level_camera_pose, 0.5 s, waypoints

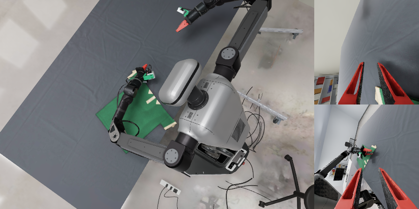R 128 1144 662, -76 38 -53, 4 84 54, 36. L -63 1297 487, 36 49 79, 28 76 -59, 29. Camera 1363, 0 98 19, 100 0 0
R532786416424538447504584554036 L484824372536549579528576441029

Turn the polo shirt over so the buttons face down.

R532786415424538447504584554036 L482820365535548580531575441030
